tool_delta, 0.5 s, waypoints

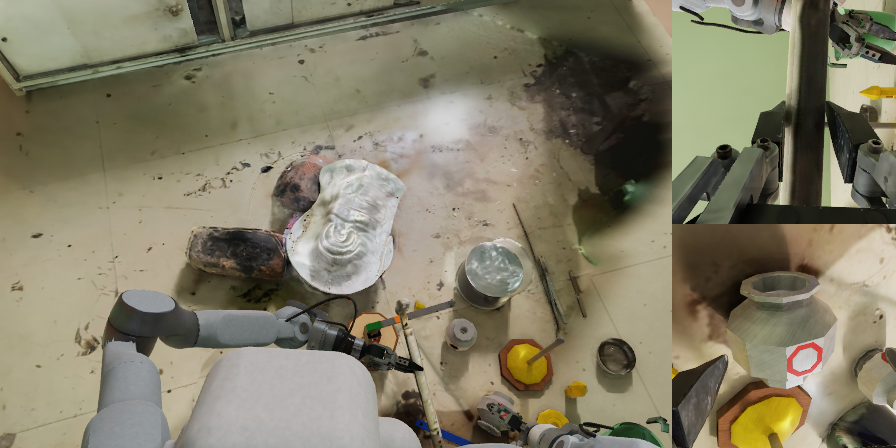R 421 1373 177, -18 90 40, -78 -38 49, 101. L 195 1202 253, 95 0 -31, 0 100 0, 26. Camera 1476, 1 89 45, 100 -2 0

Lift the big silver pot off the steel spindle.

R501455500446500515501 L500500500500501501474
